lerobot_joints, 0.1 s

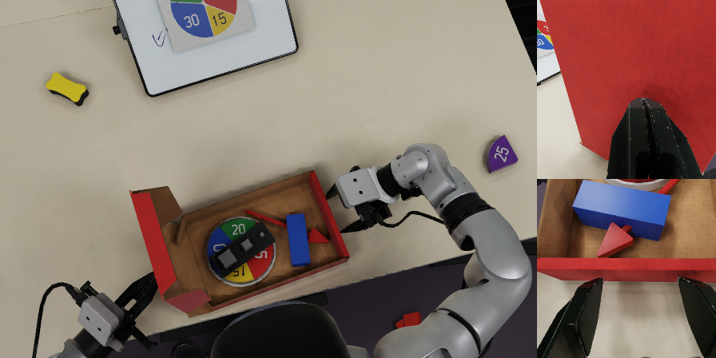R joints -40 -68 47 22 31 -13 75, 252 -163 37, -9 70 -70, 99 11 -1, 57. L joints 24 58 9 -31 -51 -4 -41, 209 129 156, 56 -82 -9, -83 -56 -1, 0. Camera 63 10 929, 29 -8 -95, -27 -96 0
{"right_j1.pos": -40.3, "right_j2.pos": -68.1, "right_j3.pos": 47.2, "right_j4.pos": 21.6, "right_j5.pos": 30.9, "right_j6.pos": -12.7, "right_j7.pos": 75.0, "right_grip.pos": 70, "left_j1.pos": 23.8, "left_j2.pos": 57.8, "left_j3.pos": 9.1, "left_j4.pos": -30.9, "left_j5.pos": -51.0, "left_j6.pos": -3.9, "left_j7.pos": -41.4, "left_grip.pos": 0}

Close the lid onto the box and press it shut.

{"right_j1.pos": -40.2, "right_j2.pos": -68.5, "right_j3.pos": 47.1, "right_j4.pos": 21.5, "right_j5.pos": 31.0, "right_j6.pos": -12.3, "right_j7.pos": 74.6, "right_grip.pos": 70, "left_j1.pos": 10.0, "left_j2.pos": 62.7, "left_j3.pos": 0.9, "left_j4.pos": -31.6, "left_j5.pos": -52.0, "left_j6.pos": 5.5, "left_j7.pos": -39.1, "left_grip.pos": 0}
